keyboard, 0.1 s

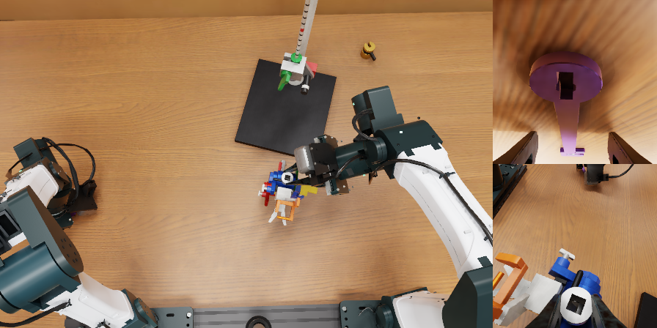R 84 726 221, -85 52 -10, -19 -14 97, 22. L -440 914 172, -46 86 -21, 44 1 -90, 47. Camera 928, 0 95 32, 100 0 0

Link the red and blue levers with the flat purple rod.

R> x22 L> r1 x18
